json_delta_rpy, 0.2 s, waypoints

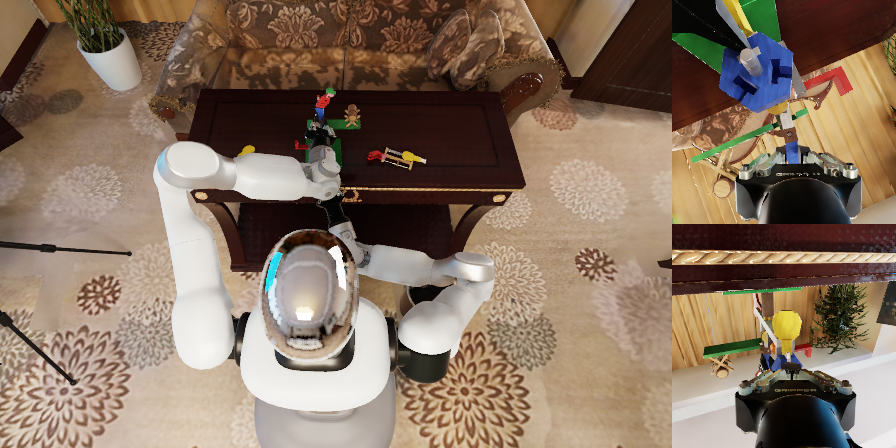R 573 33 104, 86 36 35, -39 92 0, 0. L 719 38 187, 98 9 -17, -1 92 38, 17. Camera -162 -37 1054, 49 1 -87, 3 -100 1

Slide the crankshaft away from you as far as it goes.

{"right": {"position": {"x": 4.8, "y": 0.5, "z": 0.4}, "rotation": {"roll": -0.1, "pitch": 0.3, "yaw": 0.4}}, "left": {"position": {"x": -0.1, "y": -0.2, "z": 0.2}, "rotation": {"roll": 0.3, "pitch": 0.7, "yaw": 0.0}, "grip": 0.00}}
